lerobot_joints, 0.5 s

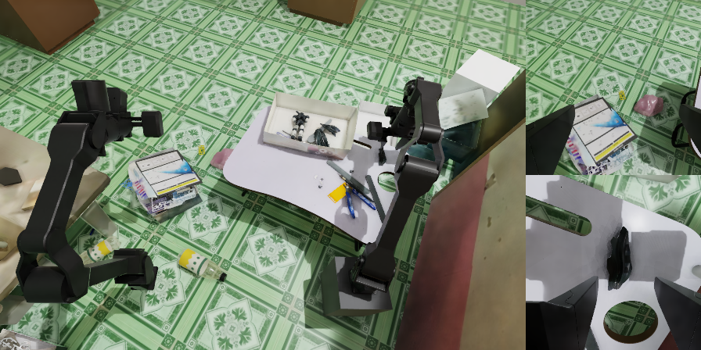R joints -18 132 119 -77 0 -12, 425 -451 66, 0 0 -100, -11 -99 0, 47. L joints 0 69 74 -45 0 0, 350 311 277, 77 1 -64, 1 -100 0, 86. Camera -145 -40 837, 51 2 -86, 2 -100 -1
{"right_j1.pos": -18.4, "right_j2.pos": 131.5, "right_j3.pos": 119.3, "right_j4.pos": -77.3, "right_j5.pos": 0.1, "right_j6.pos": -11.8, "right_grip.pos": 54, "left_j1.pos": 0.3, "left_j2.pos": 69.2, "left_j3.pos": 74.4, "left_j4.pos": -44.9, "left_j5.pos": -0.1, "left_j6.pos": 0.1, "left_grip.pos": 100}

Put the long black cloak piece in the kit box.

{"right_j1.pos": -18.2, "right_j2.pos": 129.9, "right_j3.pos": 113.7, "right_j4.pos": -72.1, "right_j5.pos": -0.3, "right_j6.pos": -11.6, "right_grip.pos": 54, "left_j1.pos": 0.3, "left_j2.pos": 69.2, "left_j3.pos": 74.4, "left_j4.pos": -44.9, "left_j5.pos": -0.1, "left_j6.pos": 0.1, "left_grip.pos": 100}
